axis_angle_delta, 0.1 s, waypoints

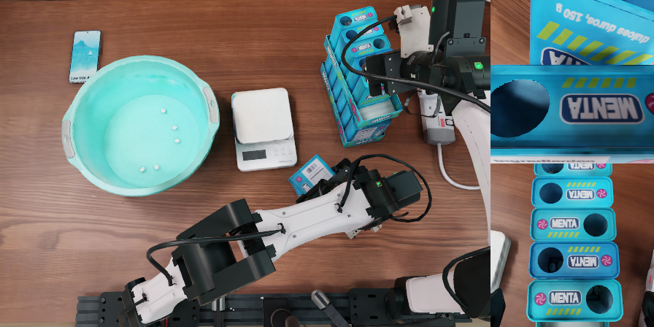R 418 -211 239, 57 16 -80, 27 -96 0, 88. L 236 -97 84, 46 20 -86, -63 76 -16, 79. Camera 25 43 903, 30 1 -95, -1 -100 -2

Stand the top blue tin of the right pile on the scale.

right position: 0.0 0.0 0.1; rotation: 0.07 0.18 0.98 0.3; gripper: 8.8
left position: 2.8 1.3 3.6; rotation: -0.50 -0.42 0.76 25.1; gripper: 3.8
